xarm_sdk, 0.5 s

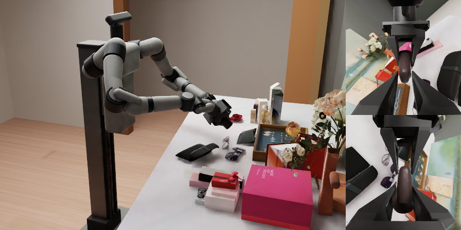R 552 7 179, 35 66 -66, 66 33 68, 36. L 536 50 178, 50 -86 -8, -66 -32 -69, 31. Base. Camera 972 -1629 818, -36 87 -34, 93 38 0
right.set_servo_cartesian([551.6, 7.4, 179.5, 134.5, -18.9, 134.9])
right.set_gripper_position(340)
left.set_servo_cartesian([535.9, 49.9, 177.9, -96.4, -46.4, -145.4])
left.set_gripper_position(294)
base.move(0.0, 0.0, 0.0)

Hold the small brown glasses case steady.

right.set_servo_cartesian([551.5, 7.4, 179.3, 134.5, -19.0, 134.9])
right.set_gripper_position(540)
left.set_servo_cartesian([535.7, 48.8, 178.7, -96.4, -46.4, -145.4])
left.set_gripper_position(236)
